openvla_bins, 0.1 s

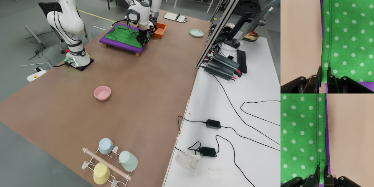R 17 -477 1150, -3 49 87, 93 34 -16, 12. L 112 -651 1281, -14 65 75, -92 -36 15, 12. Camera 771, 6 -57 -82

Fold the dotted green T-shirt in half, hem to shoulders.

128 128 128 128 128 128 0 128 128 128 128 128 128 1
